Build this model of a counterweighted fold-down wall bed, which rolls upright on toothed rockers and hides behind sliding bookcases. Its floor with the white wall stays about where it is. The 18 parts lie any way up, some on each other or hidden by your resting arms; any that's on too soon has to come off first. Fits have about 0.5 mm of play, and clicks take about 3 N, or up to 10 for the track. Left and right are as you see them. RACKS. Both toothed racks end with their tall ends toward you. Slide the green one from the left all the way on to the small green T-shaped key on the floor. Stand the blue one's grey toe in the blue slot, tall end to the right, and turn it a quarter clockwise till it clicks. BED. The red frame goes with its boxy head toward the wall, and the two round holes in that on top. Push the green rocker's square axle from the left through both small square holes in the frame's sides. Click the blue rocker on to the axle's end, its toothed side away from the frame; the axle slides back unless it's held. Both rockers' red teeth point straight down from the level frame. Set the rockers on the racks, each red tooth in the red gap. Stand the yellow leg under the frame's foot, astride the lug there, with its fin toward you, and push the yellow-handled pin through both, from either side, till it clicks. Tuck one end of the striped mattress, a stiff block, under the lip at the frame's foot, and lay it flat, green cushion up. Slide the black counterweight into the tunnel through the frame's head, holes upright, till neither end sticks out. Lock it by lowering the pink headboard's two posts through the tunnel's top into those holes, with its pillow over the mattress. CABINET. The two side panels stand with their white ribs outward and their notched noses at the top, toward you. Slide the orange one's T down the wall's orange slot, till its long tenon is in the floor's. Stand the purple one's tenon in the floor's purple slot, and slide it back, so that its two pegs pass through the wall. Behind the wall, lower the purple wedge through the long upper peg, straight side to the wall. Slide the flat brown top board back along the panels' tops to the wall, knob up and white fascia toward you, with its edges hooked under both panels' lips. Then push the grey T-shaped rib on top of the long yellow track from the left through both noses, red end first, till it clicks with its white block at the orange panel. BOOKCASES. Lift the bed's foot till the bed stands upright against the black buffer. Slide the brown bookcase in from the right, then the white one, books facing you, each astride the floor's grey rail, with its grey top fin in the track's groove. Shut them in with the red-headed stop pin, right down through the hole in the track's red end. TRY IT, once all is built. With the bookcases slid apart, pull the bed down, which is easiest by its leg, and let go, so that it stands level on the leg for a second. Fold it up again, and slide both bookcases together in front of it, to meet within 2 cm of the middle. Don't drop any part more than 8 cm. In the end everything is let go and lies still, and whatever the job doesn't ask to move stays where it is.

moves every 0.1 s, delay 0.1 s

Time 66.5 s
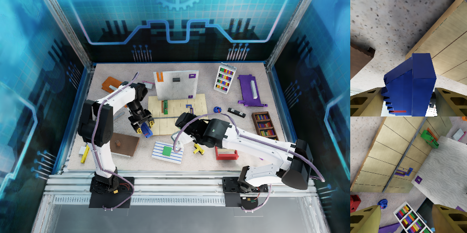C561 R508687344481575563442439555047 L457720353523591466580502560048

R484502493516489487500 L560478504491473475490
R495504499511495490500 L558476503489475475490
R502505503508499491500 L557474501486476474490
R505506505506501492500 L554471501485479474490
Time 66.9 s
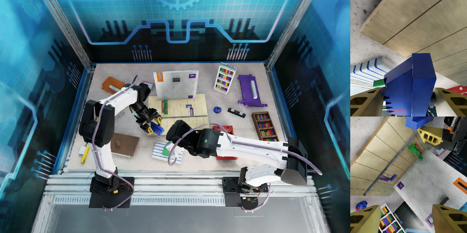C561 R501686340476569569432438539047 L471719354547582467561497579048

R506507505505501492500 L552469500483481474490
R505506504504500493500 L549467499482484475490
R505506503504500493500 L546466497480486475490
R504506502503500494500 L543465495478488475490
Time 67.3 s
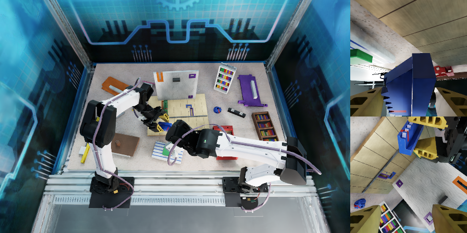C561 R501686340478568570431438538047 L483714354566567468544500590048

R503505502502500496500 L540465493477489475490
R502502501 L534469493479493477490
L529471493483496480490
L521475496489498484490
